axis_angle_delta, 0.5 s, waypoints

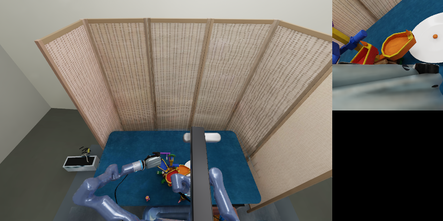R 301 -63 179, 80 34 -48, -3 -79 -62, 30, tips -33 84 130, -32 135 132, -28 83 92, -42 84 79, -72 97 93. L 423 183 320, 73 8 -67, 6 -100 -6, 13, tips 15 88 120, 13 123 123, 15 85 84, 29 85 71, 58 99 87. Camera -56 73 1302, 70 4 -72, 5 -100 0

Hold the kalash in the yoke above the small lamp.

right position: -9.3 3.1 -10.6; rotation: 0.16 0.56 -0.81 35.8; gripper: 3.6; thumb: 0.0 0.0 0.0; index: 0.0 -0.1 0.0
left position: 0.0 0.0 0.0; gripper: 1.8; thumb: 0.0 0.1 0.0; little: 0.0 0.0 0.0
